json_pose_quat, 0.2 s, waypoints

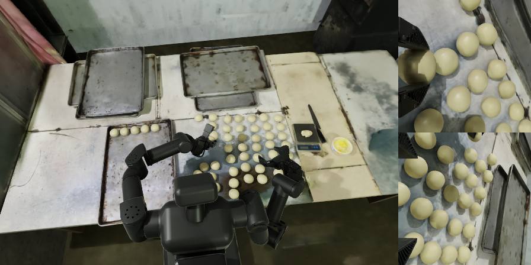R 378 -438 139, 76 31 -57, 38 -92 0, 108. L 517 -131 73, 52 -38 -77, -59 -81 0, 55. Camera -122 -14 1347, 48 -3 -88, -9 -100 -1
{"right": {"position": [0.378, -0.438, 0.139], "rotation": [0.090, -0.869, -0.174, -0.455], "gripper": 0.108}, "left": {"position": [0.517, -0.131, 0.073], "rotation": [0.106, 0.894, -0.289, 0.325], "gripper": 0.055}}

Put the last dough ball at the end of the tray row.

{"left": {"position": [0.539, -0.090, 0.073], "rotation": [0.112, 0.889, -0.305, 0.323], "gripper": 0.052}}
